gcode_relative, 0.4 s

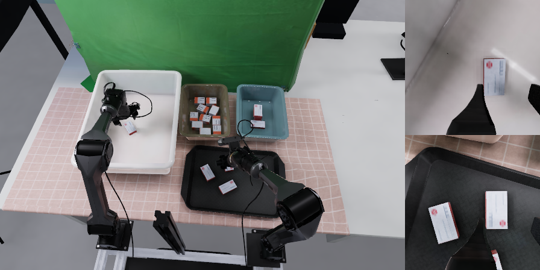R 296 -142 86, 37 10 -92, 26 -96 0, 59. L 466 333 87, 16 10 -98, 57 -82 1, 59. Camera -142 -46 1029, 51 3 -86, 6 -100 1

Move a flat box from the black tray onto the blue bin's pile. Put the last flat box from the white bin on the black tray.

T1 G91 G1 X11.1 Y4.6 Z-45.5 A0.0 B0.0 C0.0 S59.4
T2 G91 G1 X3.4 Y0.2 Z-46.3 A-0.4 B1.7 C0.8 S59.3
